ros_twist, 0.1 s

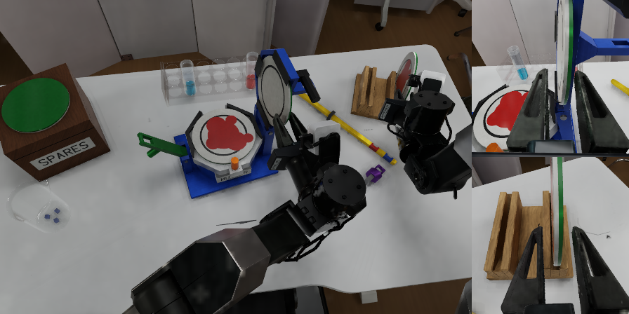R 483 -391 100, 87 -36 -35, -38 -92 0, 24. L 392 -97 200, 98 18 -1, 18 -97 -16, 24. Camera 72 32 721, 45 -6 -89, -13 -99 0

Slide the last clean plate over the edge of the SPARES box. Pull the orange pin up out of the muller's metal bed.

right_twist: {linear: {x: -0.099, y: 0.169, z: 0.025}, angular: {x: 0.00, y: 0.01, z: 0.41}}
right_gripper: {position: 0.031}
left_twist: {linear: {x: -0.081, y: 0.102, z: 0.004}, angular: {x: -0.26, y: 0.26, z: 0.02}}
left_gripper: {position: 0.029}
